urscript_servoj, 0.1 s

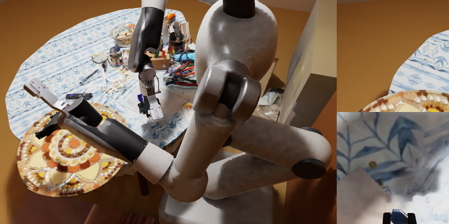R joints 98 9 -130 -104 47 42 30, 276 -22 47, -1 0 -100, 84 54 -1, 18. L joints -16 18 7 -103 -27 61 8, 563 227 184, 79 -11 -60, -14 -99 -1, 69. Camera 15 655 924, 17 -62 -77, -97 -26 0
servoj([1.7074, 0.1565, -2.2752, -1.8199, 0.8178, 0.7373, 0.5171]) # right
rq_move(190) # right
servoj([-0.2765, 0.3216, 0.1264, -1.7951, -0.4770, 1.0729, 0.1403]) # left
rq_move(0) # left

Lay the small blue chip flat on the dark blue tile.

servoj([1.7706, 0.2274, -2.3475, -1.8320, 0.7421, 0.6144, 0.5676]) # right
rq_move(238) # right
